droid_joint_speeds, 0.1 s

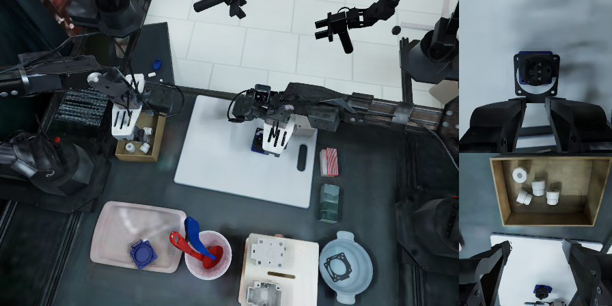R joints 39 -25 49 -10 56 41, -124 -270 114, -1 20 -98, -100 -6 0, 61. L joints -20 24 1 0 61 -14, -158 50 62, -2 -5 -100, -99 13 2, 20. Camera 153 -24 769, -34 -5 -94, -15 99 0

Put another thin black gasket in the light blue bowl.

[0.00, 0.00, 0.00, 0.00, 0.00, 0.00, 0.00, 0.00, 0.00, 0.02, 0.00, -0.01, 0.00, 0.90]
